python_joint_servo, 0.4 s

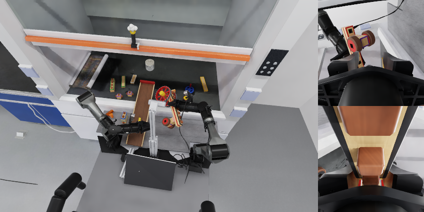R joints 16 59 -46 62 55 -11, 197 -74 199, 30 83 -47, -20 54 82, 31. L joints -123 47 -16 -84 -55 -15, 41 37 158, 37 -91 -18, 10 23 -97, 49. Camera -461 -101 1108, 57 10 -82, 17 -98 1
right.servo_j([0.286, 1.036, -0.802, 1.075, 0.968, -0.194])
right.gripper.move(0.031)
left.servo_j([-2.151, 0.813, -0.277, -1.469, -0.959, -0.256])
left.gripper.move(0.049)

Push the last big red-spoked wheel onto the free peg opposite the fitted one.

right.servo_j([0.316, 1.074, -0.823, 0.989, 0.960, -0.496])
right.gripper.move(0.015)
left.gripper.move(0.050)
